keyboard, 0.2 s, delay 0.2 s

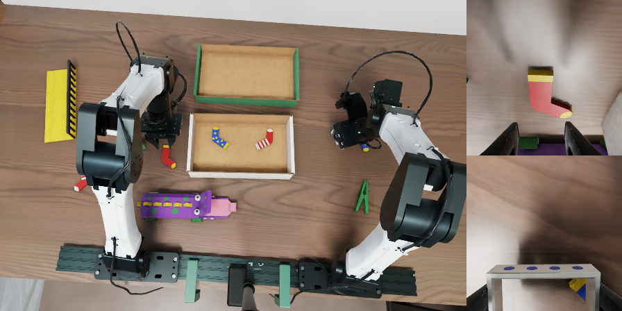R 322 889 358, -13 95 28, 95 4 32, 63. L -177 877 315, -5 93 -37, 100 3 -4, 32. Camera 925, 1 95 31, 100 -1 0

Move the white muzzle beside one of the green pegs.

R> a3 r1 s24 q5 x41
